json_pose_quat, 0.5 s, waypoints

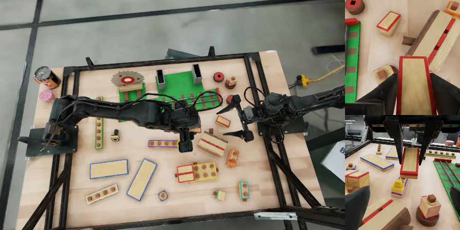R -27 -218 146, -12 98 -18, 99 14 7, 80. L -36 -103 137, 6 -59 -81, -100 0 -8, 31. Camera -261 -15 890, 36 -2 -93, -9 -100 -2
{"right": {"position": [-0.027, -0.218, 0.146], "rotation": [0.465, -0.489, -0.594, -0.438], "gripper": 0.080}, "left": {"position": [-0.036, -0.103, 0.137], "rotation": [0.192, 0.662, -0.682, 0.245], "gripper": 0.031}}

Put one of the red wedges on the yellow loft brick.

{"left": {"position": [-0.173, -0.107, 0.101], "rotation": [0.255, 0.663, -0.650, 0.268], "gripper": 0.000}}
